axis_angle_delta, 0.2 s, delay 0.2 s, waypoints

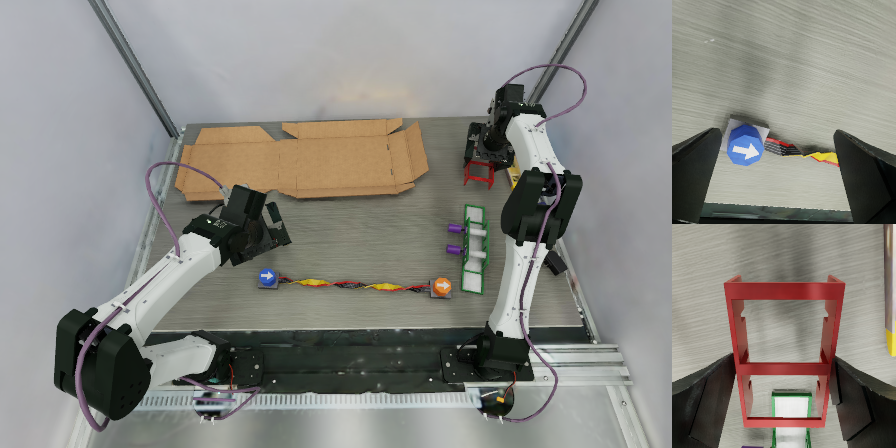R 526 -384 80, 40 -9 -91, -23 -97 -1, 71. L 262 201 106, 51 -3 -86, 31 -92 22, 93. Camera -112 24 853, 50 1 -87, -1 -100 -2

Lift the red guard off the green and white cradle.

right position: 0.0 -0.4 -3.4; rotation: -0.98 0.17 -0.14 0.6; gripper: 2.9
left position: 0.0 0.0 0.0
